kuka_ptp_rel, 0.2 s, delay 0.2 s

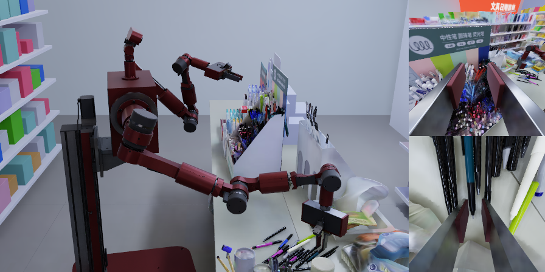R joints 158 -74 -79 -32 -5 101 126, 665 -514 28, 0 -1 -100, -56 83 0, 18. L joints -134 -87 115 -146 -23 103 -20, 553 244 478, 78 -57 -24, -59 -81 0, 29. Torso joints 566. Base. Camera -32 -1800 958, 19 92 -34, 98 -20 0

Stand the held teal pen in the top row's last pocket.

R: PTP_REL {A1 0.06, A2 0.19, A3 0.00, A4 0.56, A5 0.00, A6 -0.53, A7 -0.01}
R: GRIP(16.7)
L: GRIP(29.3)
